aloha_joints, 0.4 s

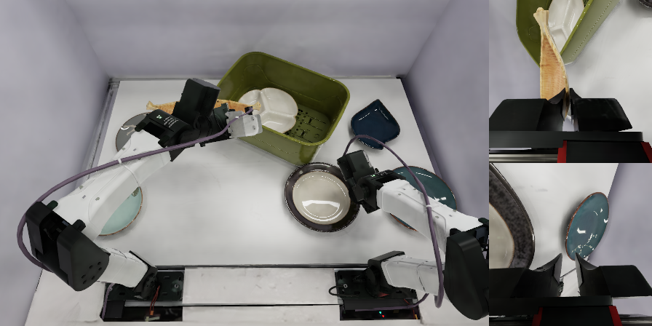R joints 18 72 35 -37 41 -5, 213 -357 65, 37 -57 -73, 16 -74 65, 29. L joints -32 84 79 -40 0 55, 355 111 235, 59 -40 -70, -80 -18 -57, 7. Camera -108 43 854, 49 0 -87, -1 -100 0
[-0.560, 1.462, 1.386, -0.691, 0.007, 0.954, 0.07, 0.308, 1.259, 0.605, -0.654, 0.711, -0.091, 0.31]

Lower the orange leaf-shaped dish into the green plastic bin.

[-0.637, 1.683, 1.713, -0.740, -0.125, 0.969, 0.00, 0.308, 1.259, 0.605, -0.654, 0.711, -0.091, 0.32]
